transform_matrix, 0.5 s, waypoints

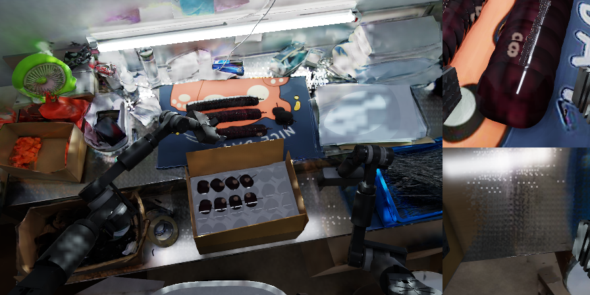R 476 -436 173, 0 0 -100, -1 -100 0, 80. L 729 -5 188, 24 -62 -75, -90 -43 7, 73. Camera 53 -19 1314, 47 0 -88, -2 -100 -2
right matrix: 1.000 -0.008 -0.002 0.476 -0.008 -1.000 0.000 -0.436 -0.002 0.000 -1.000 0.173; gripper: 0.080
left matrix: 0.362 -0.902 0.237 0.729 -0.655 -0.427 -0.623 -0.005 0.663 0.070 -0.745 0.188; gripper: 0.073

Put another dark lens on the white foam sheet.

right matrix: 1.000 -0.008 -0.003 0.476 -0.008 -1.000 0.000 -0.436 -0.003 0.000 -1.000 0.173
left matrix: 0.361 -0.902 0.237 0.729 -0.656 -0.426 -0.623 -0.004 0.663 0.070 -0.746 0.183; gripper: 0.067
